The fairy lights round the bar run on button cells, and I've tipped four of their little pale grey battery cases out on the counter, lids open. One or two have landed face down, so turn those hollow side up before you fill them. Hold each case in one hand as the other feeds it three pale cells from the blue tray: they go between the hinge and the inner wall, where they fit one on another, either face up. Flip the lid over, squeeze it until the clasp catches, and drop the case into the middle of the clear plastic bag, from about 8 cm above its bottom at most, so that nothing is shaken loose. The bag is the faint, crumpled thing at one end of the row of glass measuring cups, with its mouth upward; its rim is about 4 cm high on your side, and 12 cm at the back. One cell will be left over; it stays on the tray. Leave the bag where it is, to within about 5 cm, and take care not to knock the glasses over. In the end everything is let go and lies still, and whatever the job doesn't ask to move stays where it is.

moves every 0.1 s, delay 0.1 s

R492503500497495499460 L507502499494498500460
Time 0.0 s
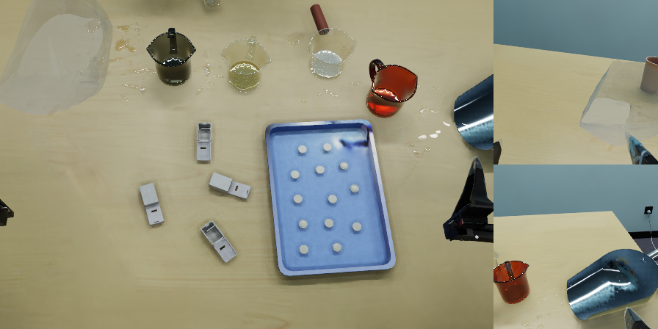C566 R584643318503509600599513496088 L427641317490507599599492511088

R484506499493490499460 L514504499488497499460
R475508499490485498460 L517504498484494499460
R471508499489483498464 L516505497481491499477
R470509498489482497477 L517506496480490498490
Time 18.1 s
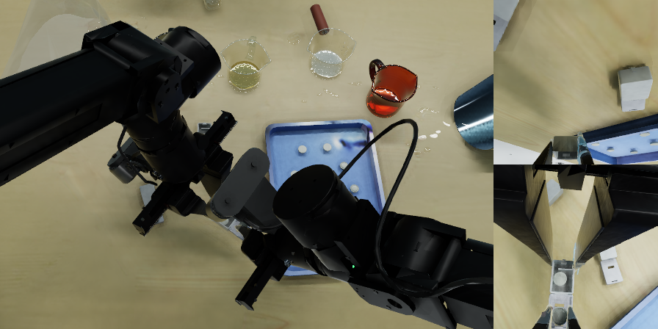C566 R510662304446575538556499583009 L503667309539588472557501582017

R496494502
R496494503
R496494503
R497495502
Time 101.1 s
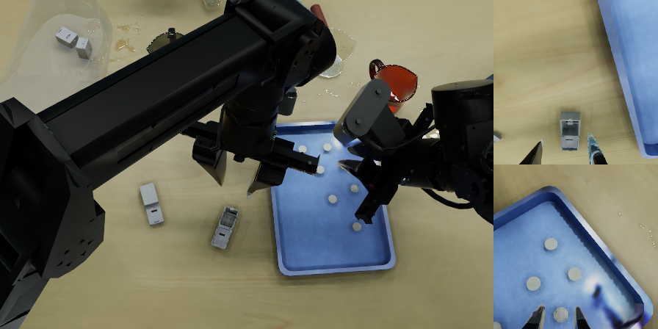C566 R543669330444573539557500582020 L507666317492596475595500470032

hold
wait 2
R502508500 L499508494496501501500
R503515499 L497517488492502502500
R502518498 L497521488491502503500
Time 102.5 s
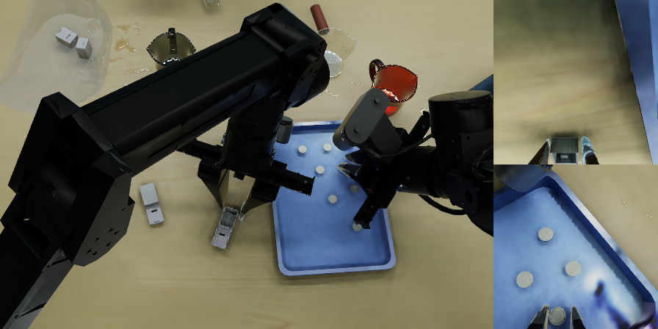C566 R544674330444573540557500582010 L506676313487591461595499468018

R500503498 L500502501500500500492
R501503498 L500502501500500500492
R501503498 L500502501500500500493
R500498498 L500498501500493500490
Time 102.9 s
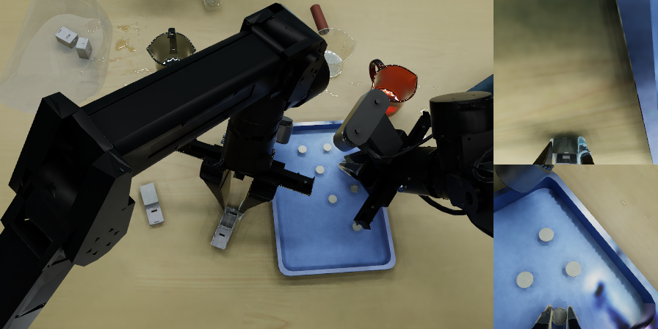C566 R544674330443572540557499582009 L506676313487591460595499468018

R499493498 L500495501500487500490
R498487497 L501492502500481500490
R497480499 L501489502501479501490
R494474501 L501485502501478500490
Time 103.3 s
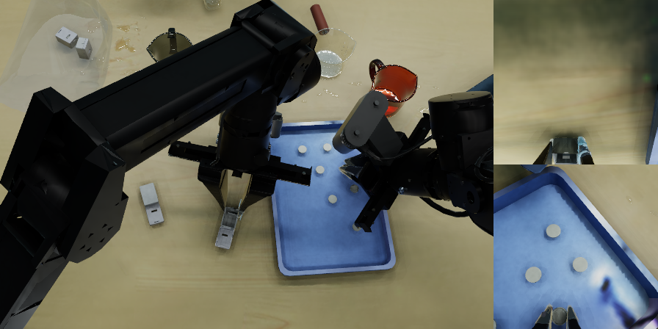C566 R544672329444574538556500583009 L506675313494591458599501486018

R491473500 L502483501501478499490
R486476497 L502483501501478499490
R483478496 L502485501501478499490
R480482495 L503485502500477499490
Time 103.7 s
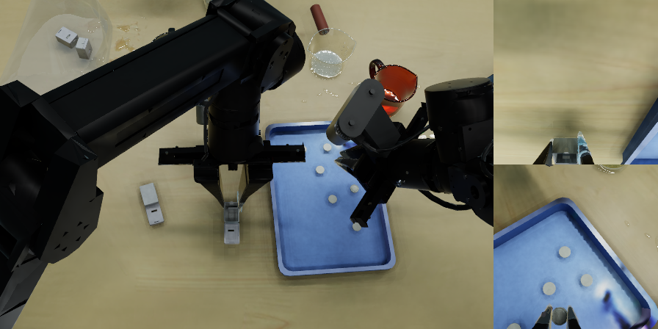C566 R539665327444574538556499583009 L506671313504591459599501512017

R479485495 L503486504500477499490
R478487495 L503488505500477499490
R477488495 L502489505501477499490
R477488496501502502500 L503490507501478499490
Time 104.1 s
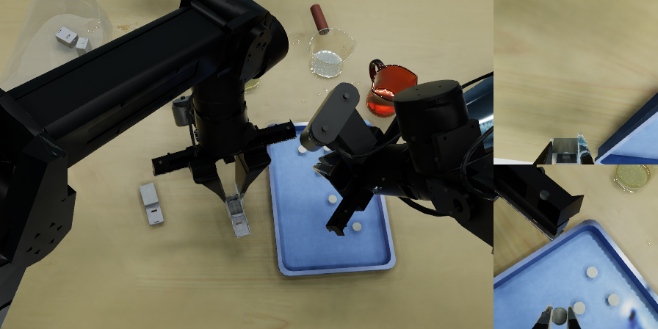C566 R532663324445575537555499583009 L507669315513591461594501535017

R476489497501502502500 L503490508500478499490
R475489497502502502500 L503492509500478499490
R476491497502502502500 L502493509500478499490
R484492500502502503500 L502493507501485498490
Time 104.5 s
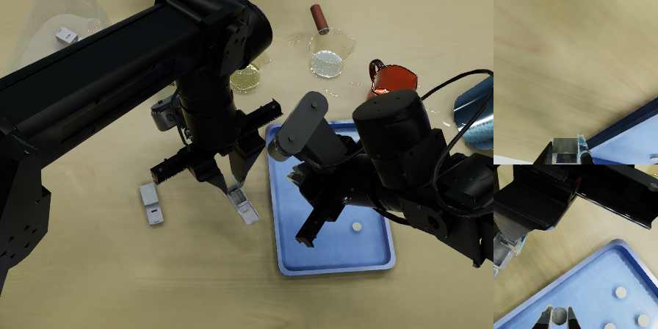C566 R523662319446575537555499583009 L507668318523592467579502561017

R486492502502502503500 L502494506501486498490
R486492502502502503500 L503494506500486498490
R485492500502501503500 L503494507500486499490
R490492502502501503500 L502493505500491499490
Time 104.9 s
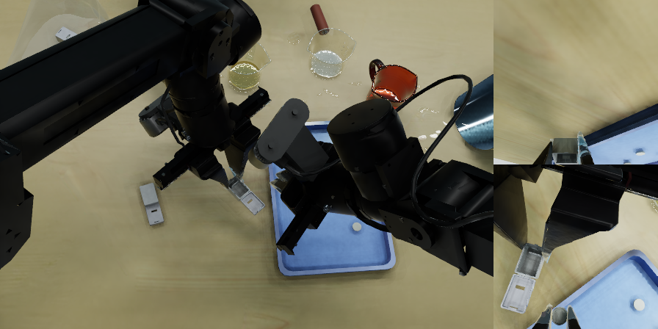C566 R520662318446575537556500583009 L507668320528592471570502572017

R491492503502501503500 L501494503501492499490
R490492503502501502500 L501495503501491498490
R488491503503501502500 L501496504501489498490
R490491503503501503500 L502496504501491498490
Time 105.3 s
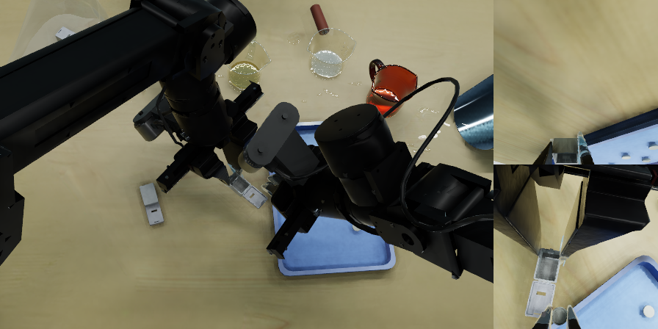C566 R517662317446575537556499583009 L507668321531592475561501579017

R492492503502501503500 L502494502500494498490
R491492503502501503500 L502494501500497498490
R493492503502501503500 L502493500
R495491504502501503500 L501494500
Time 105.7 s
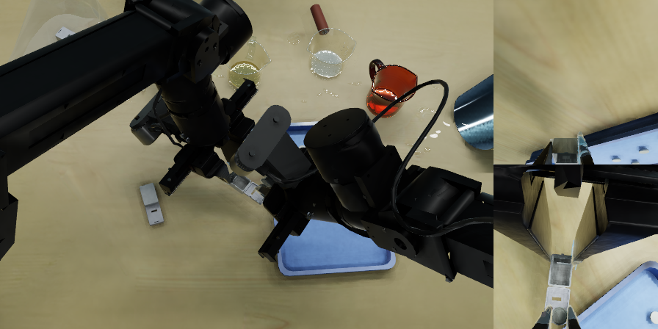C566 R515662316446575537556499583009 L507669322532592476557502582017

R496491505502501503500 L501494500
R496491504502501503500 L501495500
R496491505502501503500 L501497500
R496492504502501503500
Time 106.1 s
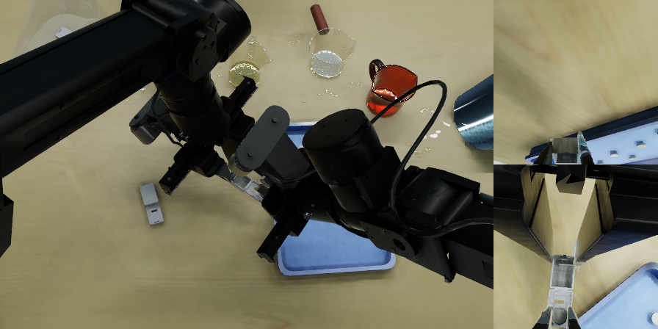C566 R515662317446575538556499583009 L508667322533591477557501582017

R497493503
R498496502
R499497501
R499498501
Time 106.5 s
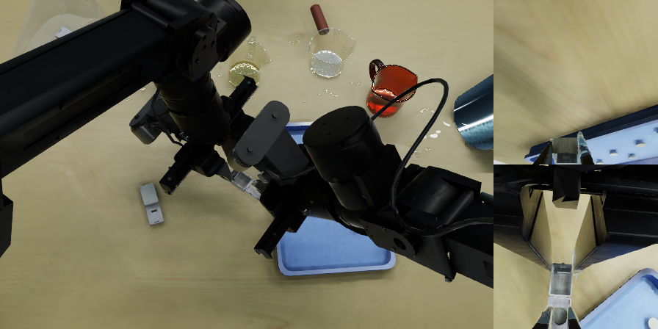C566 R514660317444573539557499582009 L508667322533591477557500583017

hold
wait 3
R494503504
R487507509
R488510509
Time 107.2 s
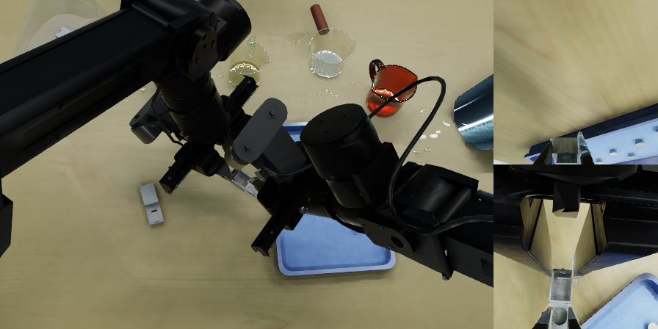C566 R512661319444573539556499583009 L508667322534591477556500583017

R493511506
R497506503
R498503501
R500502500500500499505
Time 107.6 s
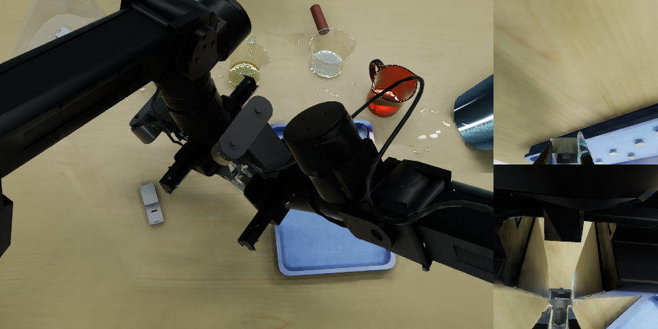C566 R510663320444573539557499582009 L508667322534591477557500583017

R500502500499500499505
R500502500
R501503499
R502503499
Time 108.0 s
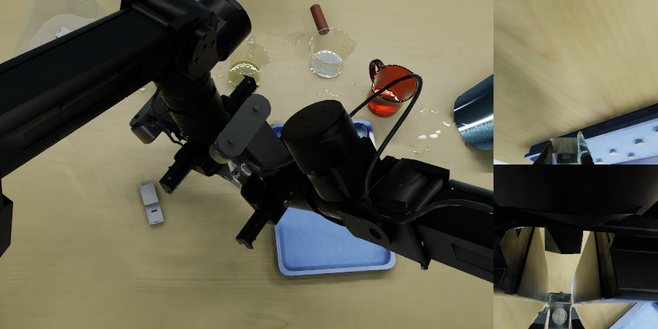C566 R509663321444573539557499582013 L508667322534591477556500583017

R501502499
R510495500500500500507
R519487501500500500507
R525493510
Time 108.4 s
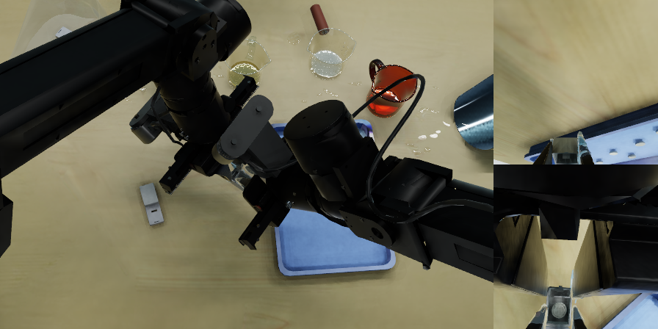C566 R512662321445573539557499582018 L508667322534591477556500583017

R526504517
R523510518
R519511516
R515510514
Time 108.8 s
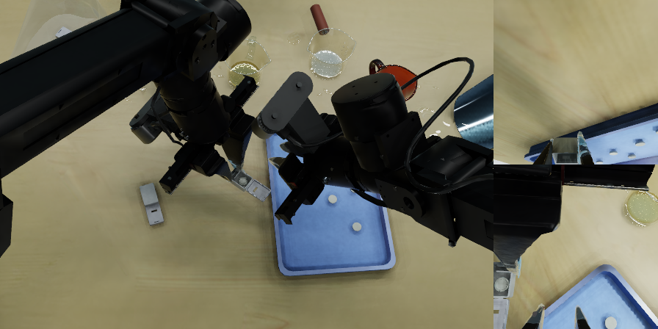C566 R522663329446574539559500581020 L508667322534591477557500583017

R512509512
R509507510
R507505508
R503502504
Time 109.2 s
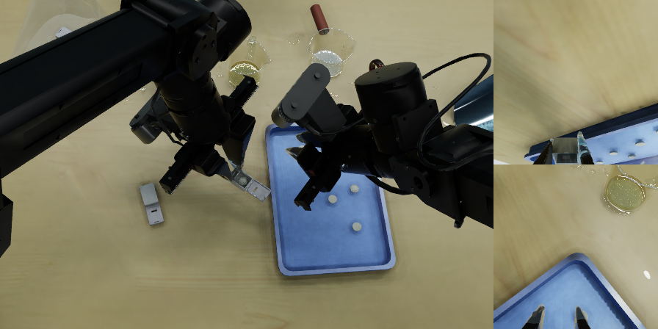C566 R527667333446574539558500581020 L508667322534591477557500582017

R501502503
R502503504
R503503504
R503503504
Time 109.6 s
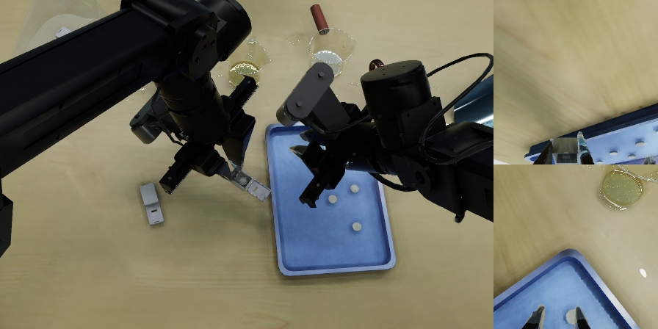C566 R528668334445574539558500582020 L508667322534591477557500582017

R502503504
R502503504
R500501502
R498499501
